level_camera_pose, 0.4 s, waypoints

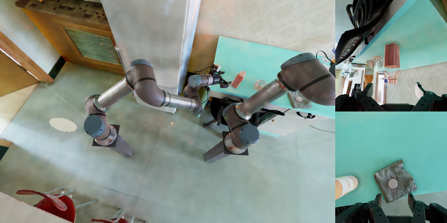R 1032 952 594, 0 100 1, 91 0 -41, 58. L 433 958 682, 87 35 35, -37 0 93, 87. Camera 1130, 1 92 40, 100 -1 0
R758738399500600501591500459058 L608740420587535535463500593087

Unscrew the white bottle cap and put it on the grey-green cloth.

done
